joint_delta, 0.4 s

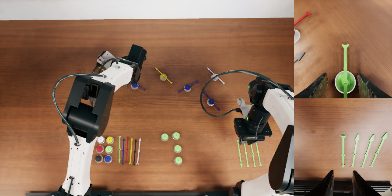R joints -11 96 56 -68 4 -11, 194 -295 67, -32 -1 -95, 1 -100 0, 23. L joints -21 134 89 -32 -44 -68, 477 193 18, 41 58 -71, 80 -59 -3, 39. Camera 9 28 897, 38 1 -92, 0 -100 -1

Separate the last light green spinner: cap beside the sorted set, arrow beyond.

R500500500500500500501 L500500499504508505501
